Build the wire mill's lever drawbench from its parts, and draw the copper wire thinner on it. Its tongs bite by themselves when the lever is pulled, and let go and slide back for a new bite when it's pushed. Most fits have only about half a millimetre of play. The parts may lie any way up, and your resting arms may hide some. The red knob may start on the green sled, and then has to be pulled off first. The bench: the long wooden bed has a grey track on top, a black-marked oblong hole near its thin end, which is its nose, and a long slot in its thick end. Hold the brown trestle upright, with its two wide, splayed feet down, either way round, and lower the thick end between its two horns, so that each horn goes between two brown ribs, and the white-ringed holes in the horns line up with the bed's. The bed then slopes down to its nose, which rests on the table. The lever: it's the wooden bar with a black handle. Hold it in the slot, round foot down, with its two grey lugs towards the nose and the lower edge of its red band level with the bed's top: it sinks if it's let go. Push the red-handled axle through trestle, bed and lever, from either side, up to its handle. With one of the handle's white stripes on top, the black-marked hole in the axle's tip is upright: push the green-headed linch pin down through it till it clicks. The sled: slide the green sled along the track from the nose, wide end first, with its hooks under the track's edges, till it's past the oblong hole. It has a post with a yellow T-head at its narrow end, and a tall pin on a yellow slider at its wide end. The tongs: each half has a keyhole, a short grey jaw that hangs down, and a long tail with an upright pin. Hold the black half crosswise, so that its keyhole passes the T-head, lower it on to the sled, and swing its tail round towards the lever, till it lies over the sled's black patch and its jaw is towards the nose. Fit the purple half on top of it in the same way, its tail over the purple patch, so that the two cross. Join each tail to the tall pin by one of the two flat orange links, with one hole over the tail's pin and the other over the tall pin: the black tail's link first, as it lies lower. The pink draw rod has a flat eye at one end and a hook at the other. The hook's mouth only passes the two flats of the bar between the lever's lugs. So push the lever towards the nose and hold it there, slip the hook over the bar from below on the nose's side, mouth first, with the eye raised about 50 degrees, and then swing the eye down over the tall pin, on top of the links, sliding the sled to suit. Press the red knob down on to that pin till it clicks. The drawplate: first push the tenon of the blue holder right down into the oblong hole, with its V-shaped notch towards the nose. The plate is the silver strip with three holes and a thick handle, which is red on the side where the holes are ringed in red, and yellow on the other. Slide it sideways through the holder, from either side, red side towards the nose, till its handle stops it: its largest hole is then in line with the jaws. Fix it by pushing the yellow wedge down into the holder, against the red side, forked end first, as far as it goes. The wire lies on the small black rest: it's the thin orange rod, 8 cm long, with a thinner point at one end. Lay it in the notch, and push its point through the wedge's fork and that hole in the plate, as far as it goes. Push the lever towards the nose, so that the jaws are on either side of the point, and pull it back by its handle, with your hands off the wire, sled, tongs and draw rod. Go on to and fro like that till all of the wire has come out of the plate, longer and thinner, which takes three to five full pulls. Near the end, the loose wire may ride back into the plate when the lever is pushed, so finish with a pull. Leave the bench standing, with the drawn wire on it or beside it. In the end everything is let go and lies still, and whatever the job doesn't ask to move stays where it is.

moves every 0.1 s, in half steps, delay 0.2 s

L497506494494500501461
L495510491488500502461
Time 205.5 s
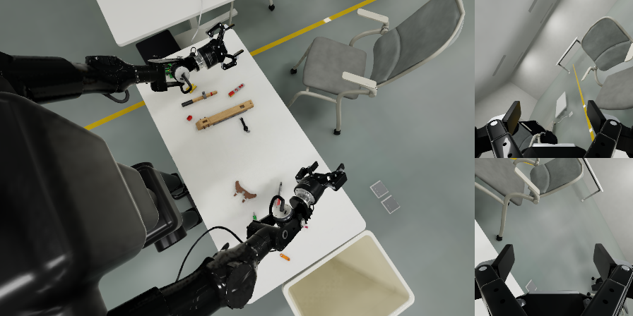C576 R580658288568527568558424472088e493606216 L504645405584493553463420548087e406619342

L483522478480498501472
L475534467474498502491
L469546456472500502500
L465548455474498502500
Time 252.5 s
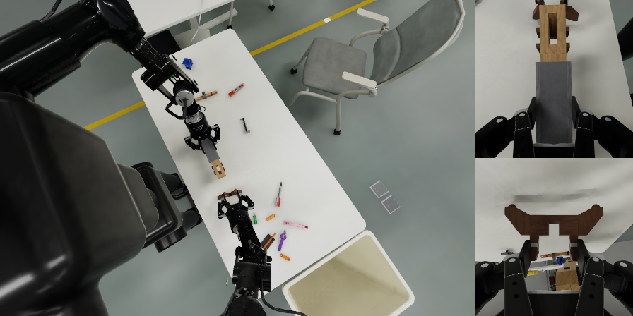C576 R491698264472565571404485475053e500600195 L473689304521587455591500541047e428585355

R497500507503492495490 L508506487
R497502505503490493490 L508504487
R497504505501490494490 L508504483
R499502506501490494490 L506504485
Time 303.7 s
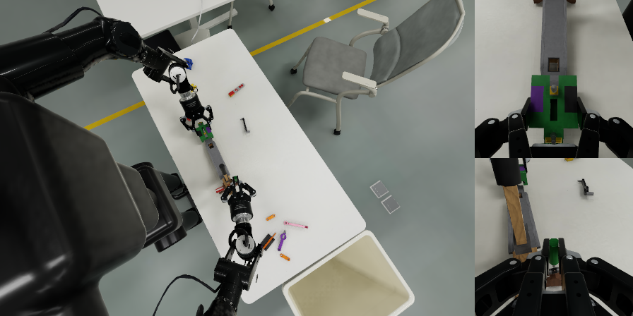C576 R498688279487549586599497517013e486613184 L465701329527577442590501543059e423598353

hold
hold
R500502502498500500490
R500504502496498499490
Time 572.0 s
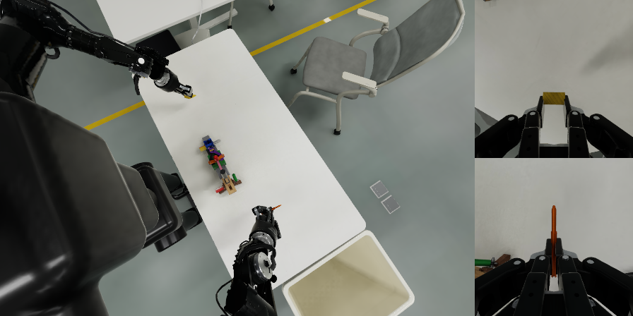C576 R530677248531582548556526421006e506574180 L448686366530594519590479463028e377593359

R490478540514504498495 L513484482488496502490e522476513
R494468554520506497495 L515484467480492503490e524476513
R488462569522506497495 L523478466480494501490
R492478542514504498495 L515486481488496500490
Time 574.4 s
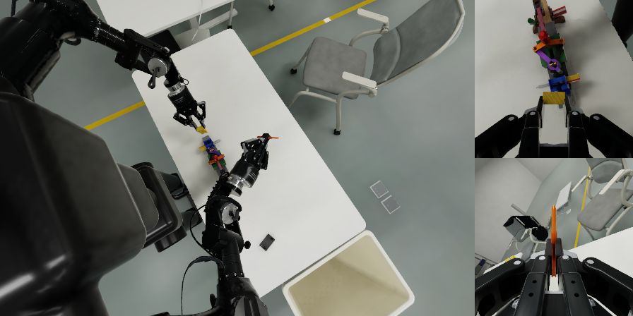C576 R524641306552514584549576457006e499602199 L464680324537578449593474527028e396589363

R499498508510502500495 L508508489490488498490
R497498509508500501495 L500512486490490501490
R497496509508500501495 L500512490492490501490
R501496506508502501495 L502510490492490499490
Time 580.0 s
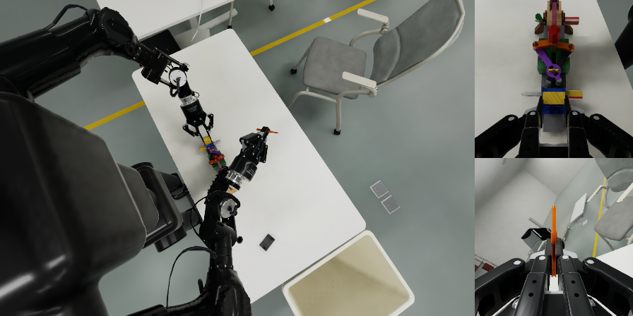C576 R524638310553501585549581468006e492611200 L469693318530570435590502544028e418597356

L500502500500500500514
L500502500500500500512
L500500500500500500509
hold
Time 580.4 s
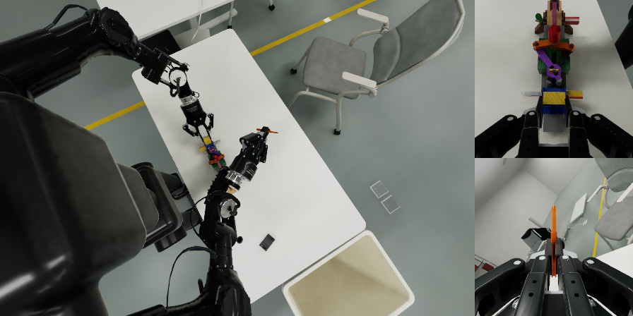C576 R524638310553501585549581468006e492611200 L469693318530570435590502544033e418597356

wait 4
L494488513
L487476524
L495452533500494500500
L503434536500486500500
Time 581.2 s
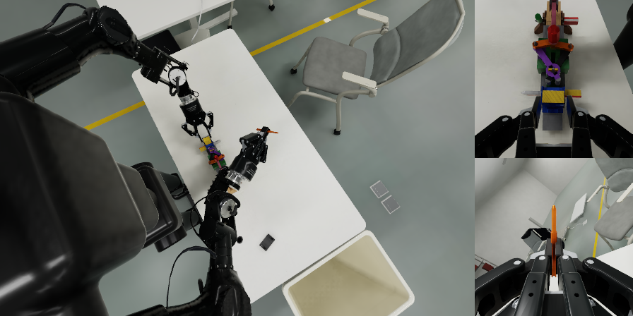C576 R524638310553501585549581468006e492611200 L468692319530570435590503544038e417595357

L527414528502480500500
L549402515504476499500e485412522
L565396500501476496500e496416513
L568400494501480496500
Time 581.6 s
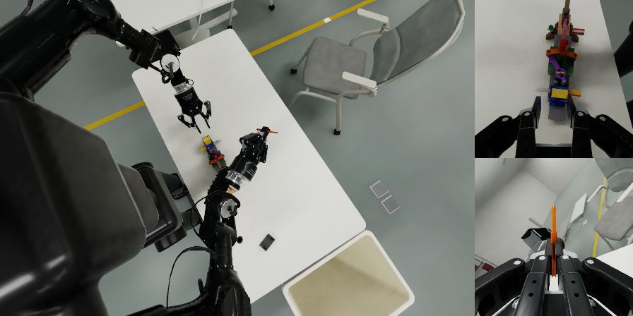C576 R524638310553501585549581468006e492611200 L470679324536571439584504554038e412584362

L573404487502482498500
L578406482500482498500
L580410478499482496500
L579416474499482496500
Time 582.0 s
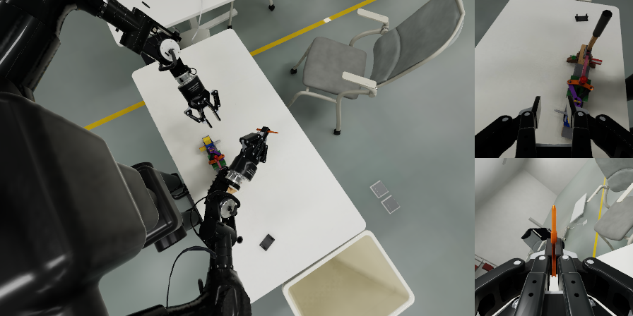C576 R524638310553501585549581468006e492611200 L481663323544571445575504566038e412571363

L584422469499482496500
L588428465499482496500
L568454468500486498500
L544478473500490498500
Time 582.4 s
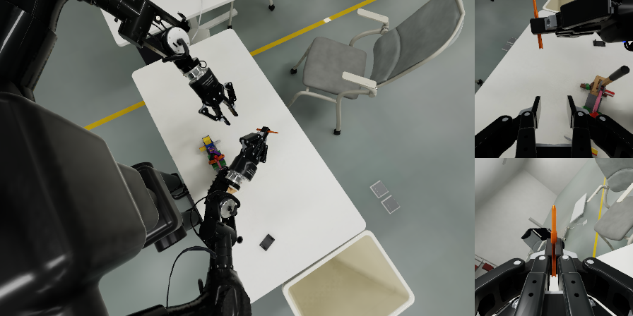C576 R524638310553501585549581468006e492611200 L500644319554570453563503578038e416564362

L530492481500492498500
L524492484500494498500
L518492487500496500500
L517494489500496500500
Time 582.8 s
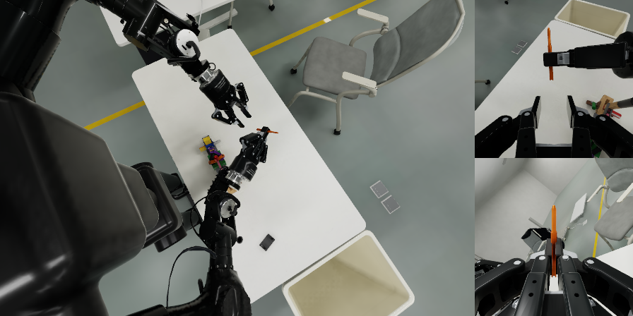C576 R524638310553501585549581468006e492611200 L508640315559569458556503583038e420563360

L517494491500496498500e506510499
L515494492498496498500e506510499
L511498492
L511498492500496500500
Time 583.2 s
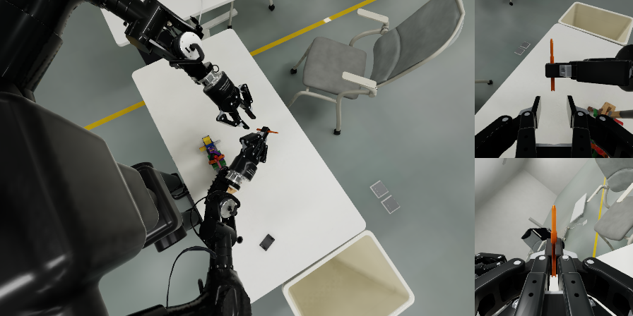C576 R524638310553501585549581468006e492611200 L512638313561568459554503584038e422564359

L509498495
L503498495
hold
hold
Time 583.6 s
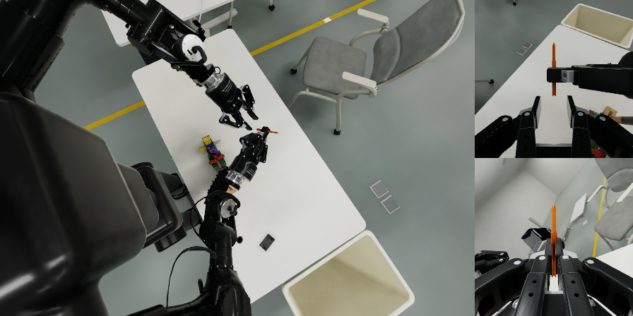C576 R524638310553501585549581468006e492611200 L514638312562568461551503586038e424564358

hold
L503502495500500500480
L507506491500502500480
L509510491500502500487
L509510493
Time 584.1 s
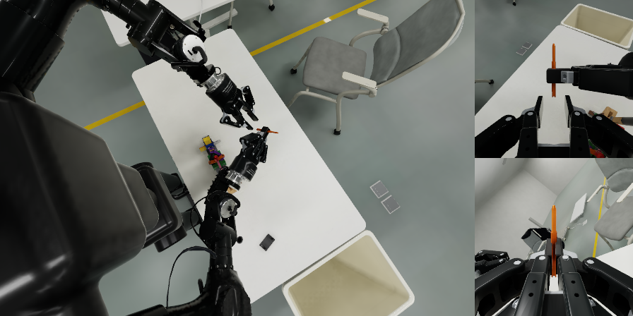C576 R524638310553501585549581468006e492611200 L514638312562568461551503586027e424565358

L507510493
L509510493
L509510493
L509510493
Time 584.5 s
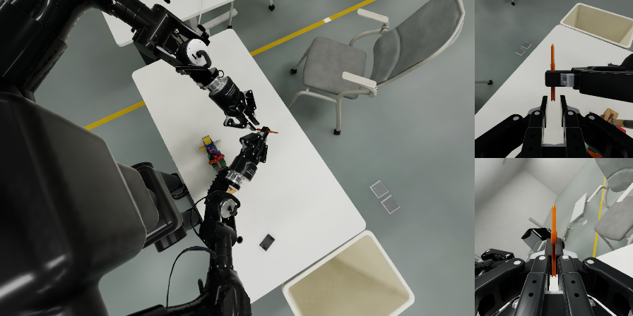C576 R524638310553501585549581468006e492611200 L516640311562568460552503586020e426566357

L509510493
L509510493
L507508495
L508506497
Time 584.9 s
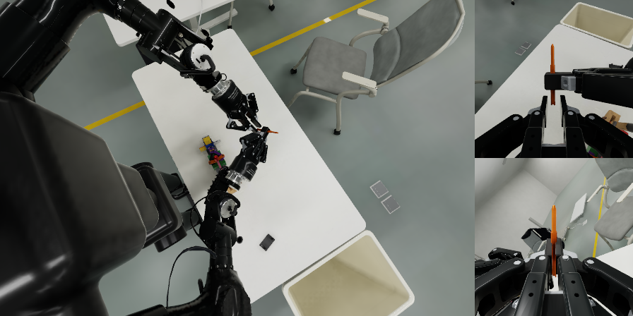C576 R524638310553501585549581468006e492611200 L518642310561568460552503586020e428567356

L504504497
L501502496
hold
hold
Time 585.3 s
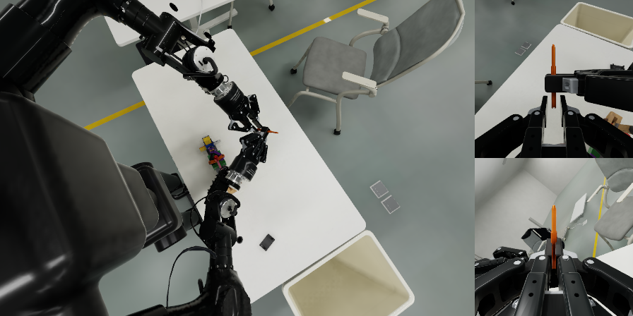C576 R524638310553501585549581468006e492611200 L519643309562568460552503586020e429568355

hold
L500500500500500500481
L500500500500500500481
L500500500500500500491
hold
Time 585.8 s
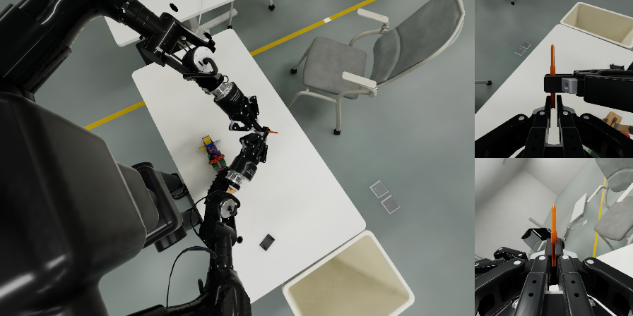C576 R524638310553501585549581468006e492611200 L519643309561568460552503586010e430568355

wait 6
R500500500500500500526
R500500500500500500526
R500500500500500500520
hold
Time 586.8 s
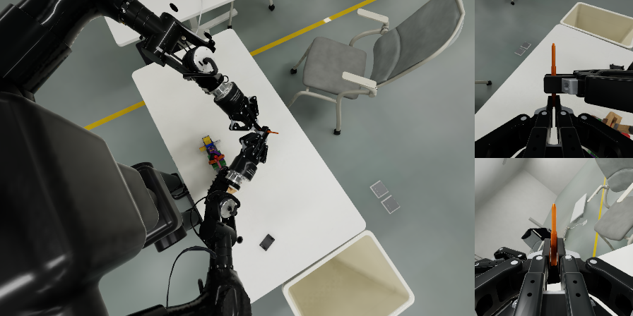C576 R524638310553501585549581468019e492611200 L519643309561568460552503585006e430568355

hold
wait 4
R490500485
R481500470
R476506451492496499500 L493508505504504501496
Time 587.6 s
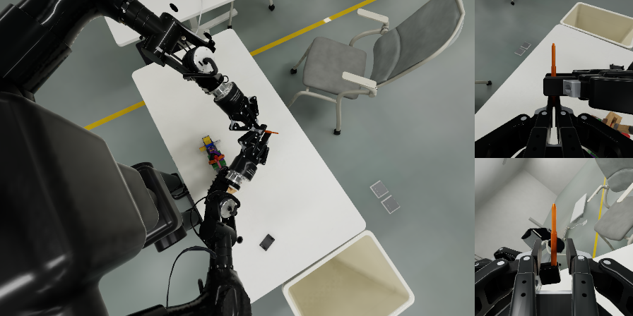C576 R524638309553501585549581468031e492611199 L519643309561568460552503585006e430568355

R477506441485494496500 L483516509507508505496
R487508437480490491500e508476430 L467528521511510508496
R495512440478486491500e506470432 L456538531513512508496
R505512453485494494500 L465528523509510507496
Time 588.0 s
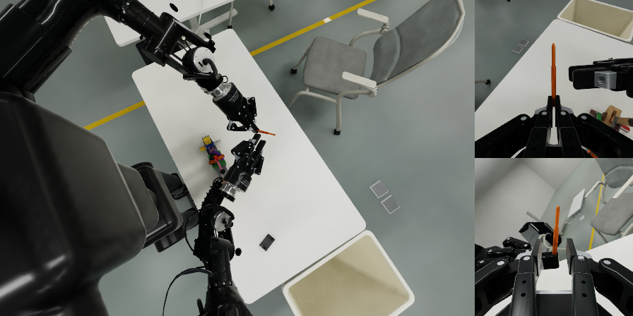C576 R519638302550505586551579466031e493609192 L517645309559570460554502584006e430568355

R505508465489494494500 L467528523507508505496
R501510467487490494500 L458536529507510505496
R505510463485490492500 L448544534507510507496
R506504475491494493500 L465530523505506505496
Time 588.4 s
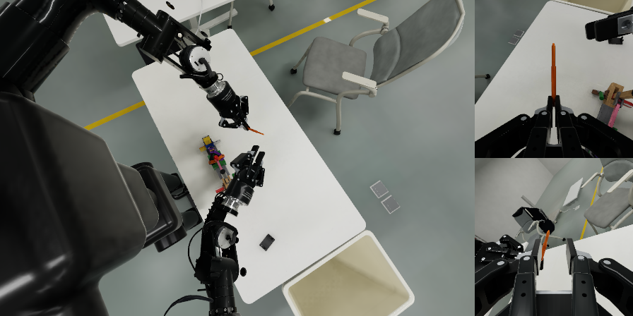C576 R518641293544513589558572461031e494603182 L509652315552576461562498579006e427567357

R503504479491494495500 L465530521505504505496
R501506480489492496500 L456538527507508505496
R504506475489492494500 L446546532507508507496
R506502483493494495500 L465530521503506506496
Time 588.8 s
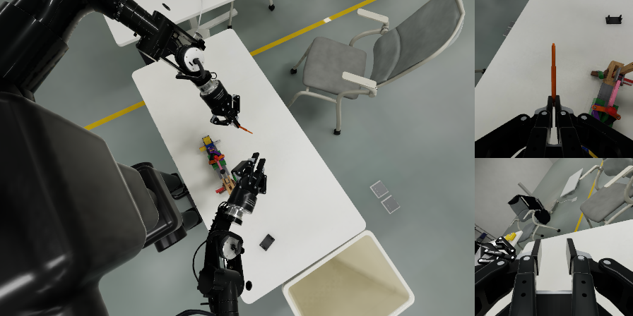C576 R518642288539518590563566459031e496599177 L500660320547580462566497575006e425568358

R504502485493494497500 L465530521503506504496
R502504486493494497500 L457538527505508503496e481518509
R504504483491494495500 L446548532507508507496
R502502490493496497500 L465532521503504506496
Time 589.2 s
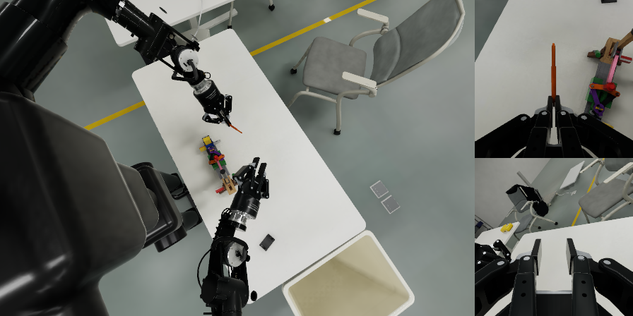C576 R519643285535522591567562459031e497595175 L492667325542583462571496571006e423570359

R503500491495496497500 L465532521503504506496
R499502492495494497500 L457540527505508505496
R501502492493494497500 L446548530507508507496
R503502493495496497500 L465532519505504503496
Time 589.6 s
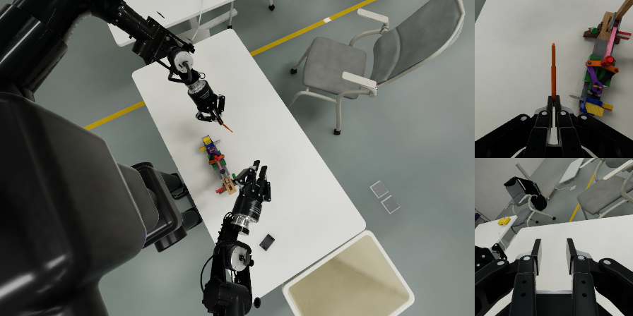C576 R519644283533525591569560458031e497593173 L486673329538585463574496568006e420573360

R501500494 L465532519503506504496
R501502494498498498500 L457542525505510505496
R501502494496496499500 L448552528505510509496
R501502496 L466534515503506506496
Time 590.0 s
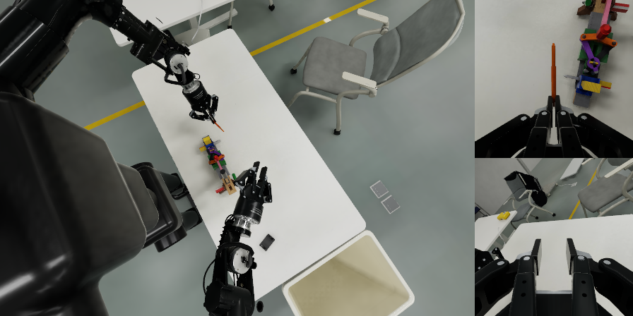C576 R519644282531527591571557459031e498591173 L476682334533588465578496563006e419576361

R501500496 L466536513505506505496
R501502496498500498500 L458546516505510505496
R501502496 L452552517505512507496
L466540513503508508496
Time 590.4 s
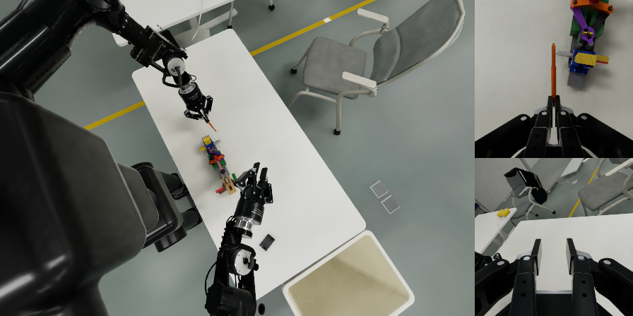C576 R519644281530528591572556460031e498590172 L469689338528590466581497559006e419579361

L476534504503508508496
L480532501505510505496
L481530497503510506496
L486524498503508504496
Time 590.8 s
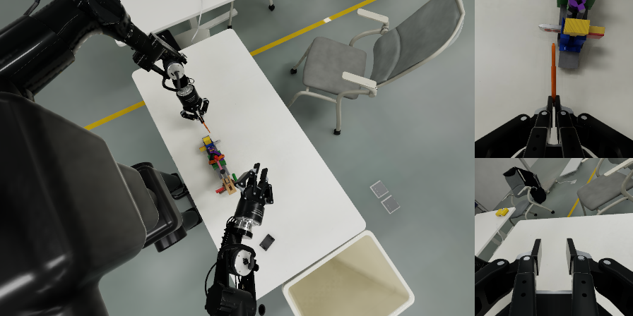C576 R519644281530528591572556459031e498590172 L462697341522592467585499553006e420584359

L490518498503508504496
L490516498501506504496
L492514499
L490514500503504504496
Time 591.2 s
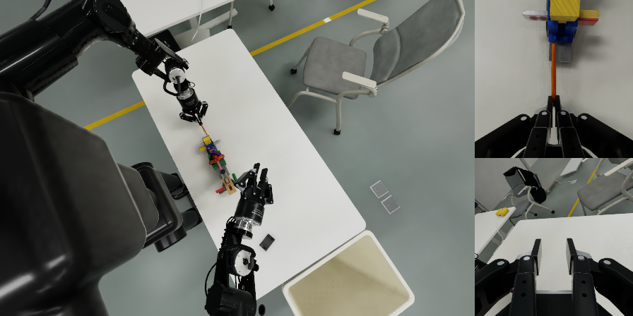C576 R519644281530528591573555459031e498590172 L459702340517593468588500548006e421587358

L490512500503504504496e513504492
L494512499502504502496
L500506500
hold
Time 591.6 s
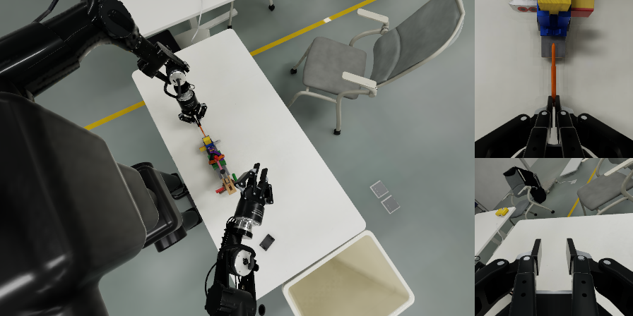C576 R519644281530528591573555459031e498590172 L457705340514594469589502545006e423589356

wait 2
L501500496
L505498491
L506498487500502502496
L508498487
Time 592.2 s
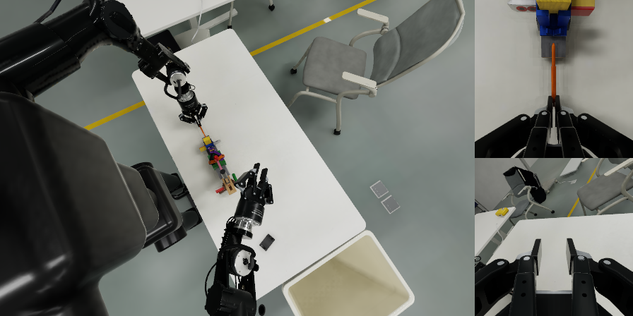C576 R519644281530528591573555459031e498590172 L457706340513594469590502544006e424589356

L510500486
L508500489
L508500489
L508500489
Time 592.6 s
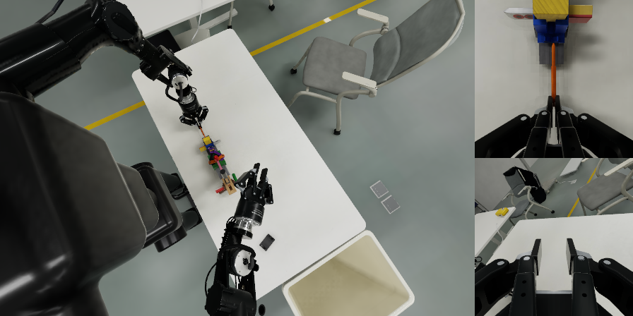C576 R519644281530528591573555459031e498590172 L458706337512594469590503543006e425589355

L508498489
L509498491
L507498491
L507498491
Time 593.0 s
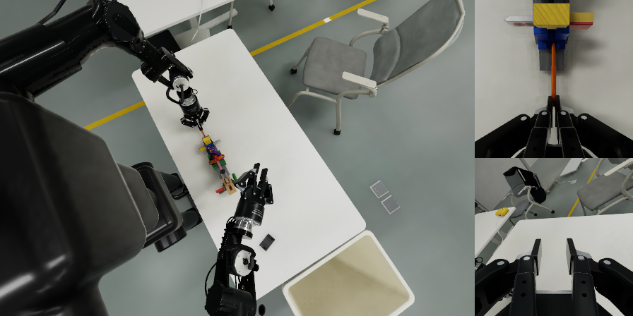C576 R519644281530528591573555459031e498590172 L459706335512594469590502543006e426589355

L507496491e513494494
L508496489e515494494
L510496486
L508496487
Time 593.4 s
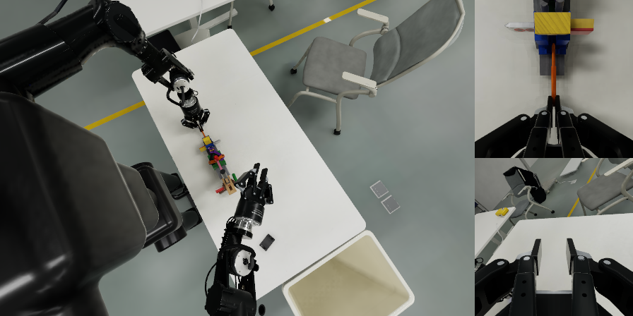C576 R519644281530528591573555459031e498590172 L460706334512594469590503544006e427589354

L507498491
L505498493
L505498495
L505498495
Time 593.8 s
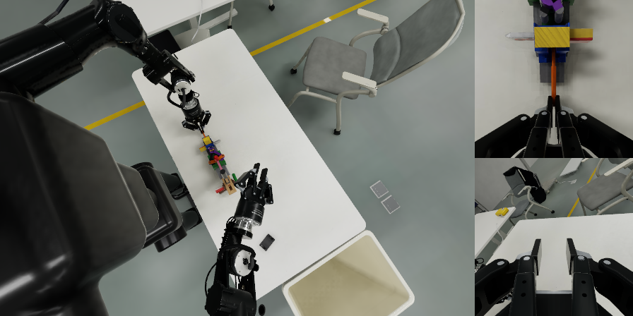C576 R519644281530528591573555459031e498590172 L461706332512594469590502543006e428588353

L505498493
L505496493
L505496493
L505498493
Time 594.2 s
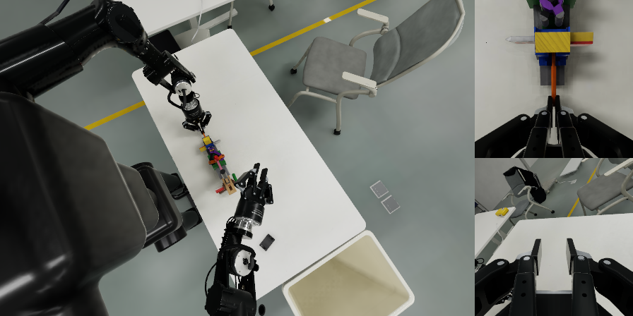C576 R519644281530528591573555459031e498590172 L462705331512594469590502543006e429588353

L507498491
L507496491
L508496485
L511494482
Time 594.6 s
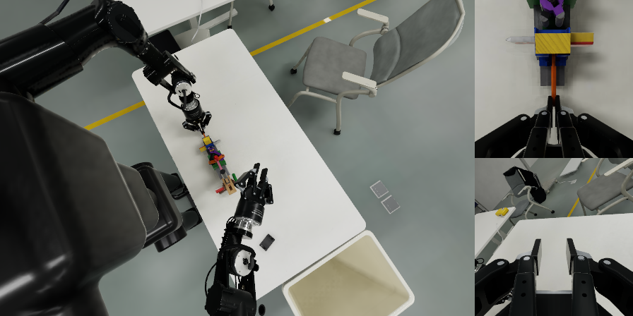C576 R519644281530528591573555459031e498590172 L462705331512595470590502544006e429588353

L513494478
L513494480
L511494480
L513494480
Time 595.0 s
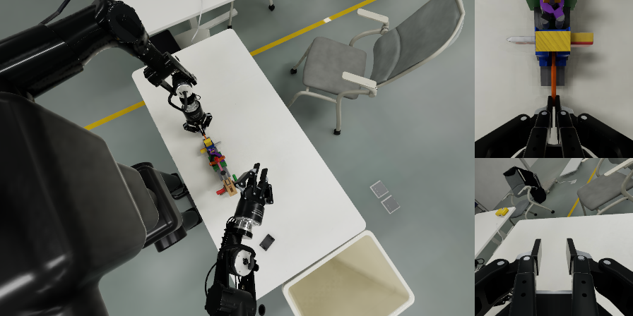C576 R519644281530528591573555459031e498590172 L463705329512595470590502544006e430588353

L511494482
L510496484
L508496489
L507496491
